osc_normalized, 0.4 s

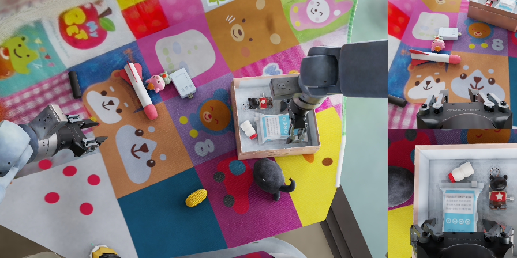R 398 -230 22, -8 11 -99, 98 -14 -10, 87. L 466 213 127, 23 -48 -85, -93 -36 -4, 39. Camera 123 76 1198, 27 -7 -96, -24 -97 0

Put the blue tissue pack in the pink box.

[0.011, 0.002, 0.158, 0.001, 0.001, 0.001, -0.70, 0.000, 0.000, 0.000, 0.000, 0.000, 0.000, 0.26]
